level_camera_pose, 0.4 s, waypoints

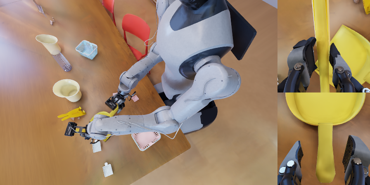R -168 886 297, -45 72 -53, -77 0 64, 70. L -314 826 140, -57 82 6, 9 -1 100, 20. Camera 969, 0 90 43, 100 0 0
R458722324455572447423500564070 L422707285443582506509499600020

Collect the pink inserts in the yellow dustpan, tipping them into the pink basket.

R458731325456573448423500564070 L422707285443582506509500600000
